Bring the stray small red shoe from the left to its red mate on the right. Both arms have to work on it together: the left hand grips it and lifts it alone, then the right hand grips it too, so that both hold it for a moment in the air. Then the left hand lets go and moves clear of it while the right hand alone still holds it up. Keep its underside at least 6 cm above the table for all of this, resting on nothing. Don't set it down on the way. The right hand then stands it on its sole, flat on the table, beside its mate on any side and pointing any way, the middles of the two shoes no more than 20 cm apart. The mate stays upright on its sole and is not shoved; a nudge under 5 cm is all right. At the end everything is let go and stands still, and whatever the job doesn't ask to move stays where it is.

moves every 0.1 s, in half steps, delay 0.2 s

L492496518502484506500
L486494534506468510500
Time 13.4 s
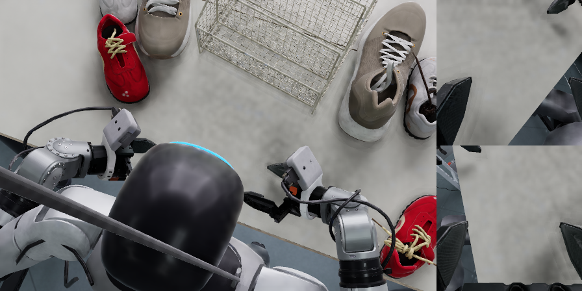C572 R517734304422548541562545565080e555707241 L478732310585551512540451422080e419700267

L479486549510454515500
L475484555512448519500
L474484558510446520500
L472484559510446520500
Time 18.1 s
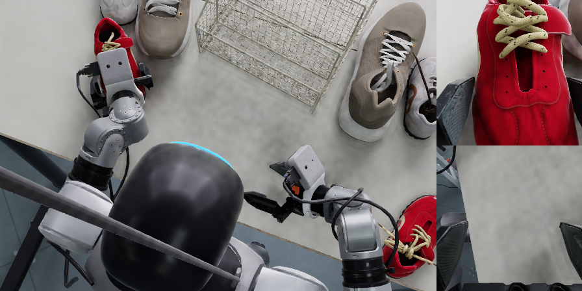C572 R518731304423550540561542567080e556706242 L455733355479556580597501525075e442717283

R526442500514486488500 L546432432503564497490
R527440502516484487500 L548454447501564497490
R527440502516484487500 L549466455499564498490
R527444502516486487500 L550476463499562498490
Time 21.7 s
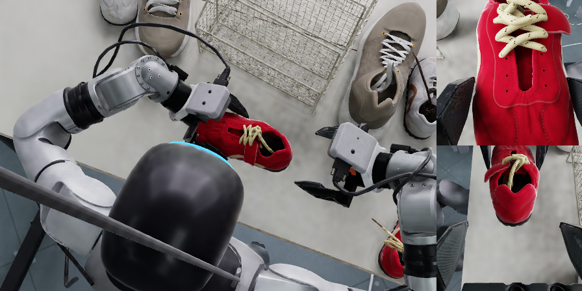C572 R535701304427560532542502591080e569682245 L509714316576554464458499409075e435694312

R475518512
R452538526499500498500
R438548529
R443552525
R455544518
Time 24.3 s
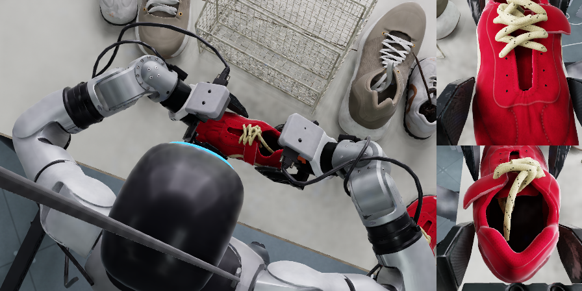C572 R520713311427561531542504591066e566690255 L509714316576554464458499409075e435694312

R506504498 L496504506
R506504498 L498504505
R504504499 L498504505
R504502500 L488486507
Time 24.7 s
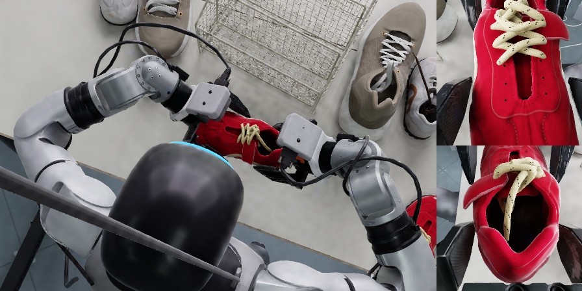C572 R519712312427561531541502591066e566691255 L510713315576553463457499410080e435694312

L477468512
L467434515
L464410517
R518504497500516500490 L467402515
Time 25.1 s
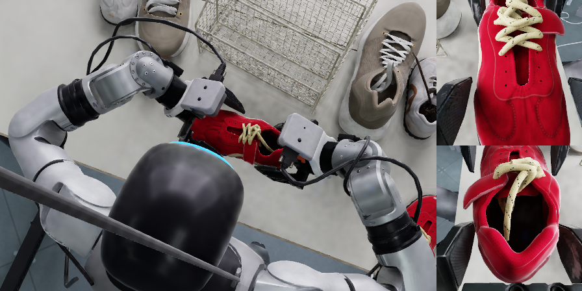C572 R520713312427561531541503591066e566691255 L507710317576555464458499409080e433691312

R535506495500530500490 L472406511
R550508491502544499490 L478422511
R556504490504552500490 L482436509
R562510484504558500490 L490462506
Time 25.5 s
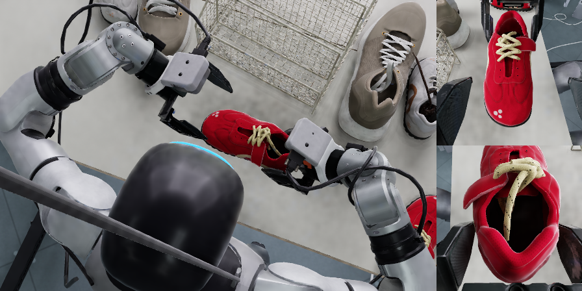C572 R525715311432563539553504585066e566691249 L501694319575555464457501410080e431683314

R563510479506558500490 L495482504
R558516473506558500490 L499494503
R553522466508560499490 L500496504
R547524462506558498490 L500496504
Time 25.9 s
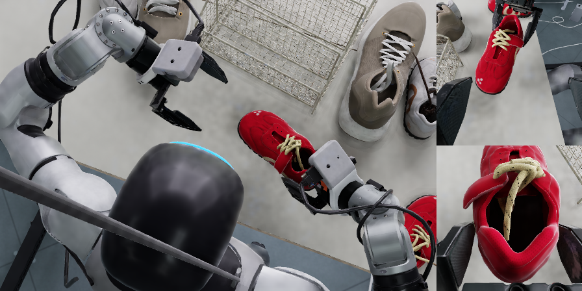C572 R536720306450563560580505560066e563692235 L500688320575554463457499410080e431679315

R545524461507554495490 L500496504
R535520462504548494490 L500496504
R528520463502544495490
R518516469503536497490e452492457
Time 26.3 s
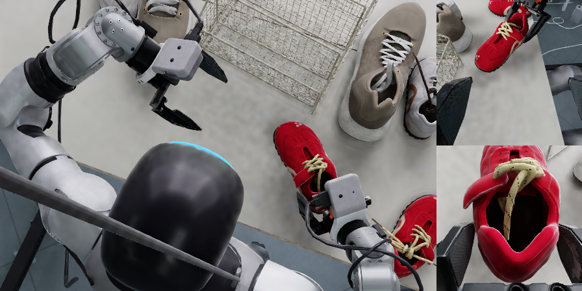C572 R545726298475562574596506528065e553696221 L500688320576554463457499410080e431679315

R512518471504532499490e457488461
R506524476504526499490
R501530480503522501490
R497532486503512501490
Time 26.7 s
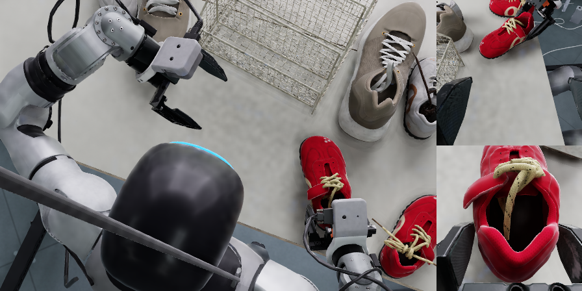C572 R550730292495562578600503504065e544696213 L500688320576554464457499410080e431679315

R493534488501506502490
R491522493
R488512496e500492496
R486504497e503492497
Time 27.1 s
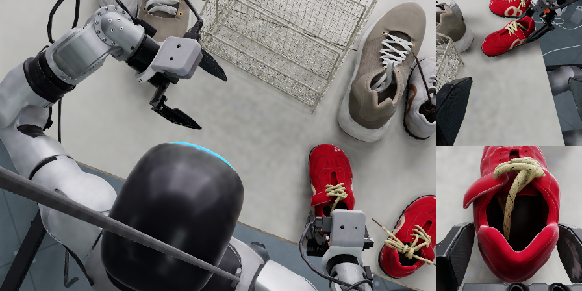C572 R552735289503561579600502494065e539696210 L500688320576554464457499410080e431679315

R486502497
R486502497
R486502497
R487500499
